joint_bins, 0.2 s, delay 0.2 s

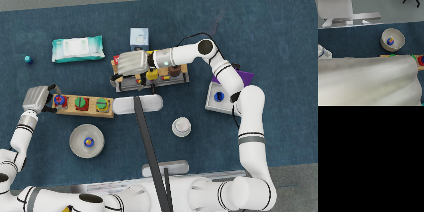R joints 78 -96 59 -32 157 60 105, 393 95 247, -67 26 -70, 23 96 13, 74, tips -22 82 133, -31 149 145, -32 81 87, -42 81 67, -56 83 54. L joints -23 -65 -12 -74 99 41 -38, 399 363 119, -1 -66 -75, 100 -3 2, 35, tips -3 93 122, 13 128 146, 18 80 84, 35 78 77, 50 82 63. Camera 63 27 1569, 18 -2 -98, -11 -99 0

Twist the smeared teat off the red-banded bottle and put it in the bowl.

128 128 128 128 128 128 128 198 128 128 128 128 128 128 128 128 128 128 128 128 128 128 128 133 124 121 95 47 146 206 0 128 128 128 128 128 128 128 128 128 128 128 128 128 128 128
